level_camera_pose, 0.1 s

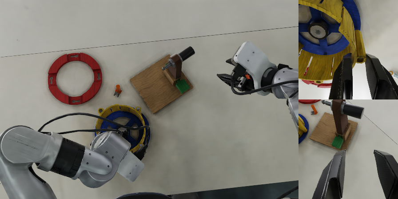R 168 766 273, -63 64 44, 56 -1 83, 33. L -106 850 110, -22 96 15, -62 -2 -79, 15. Camera 919, 0 97 26, 100 0 0
R542692318437564544556499583033 L473713278478596515438498421015

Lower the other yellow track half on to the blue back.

R542692318437565543556499583034 L474716278478596516438499421000
